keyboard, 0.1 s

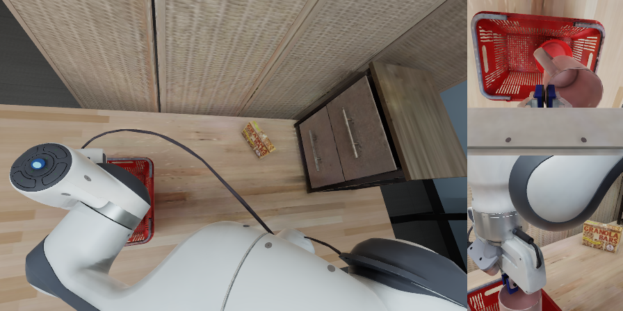R -160 614 55, 1 100 -4, 18 -5 -98, 3. Camera 868, 28 91 31, 96 -30 0

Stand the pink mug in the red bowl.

> d1 f19 x3
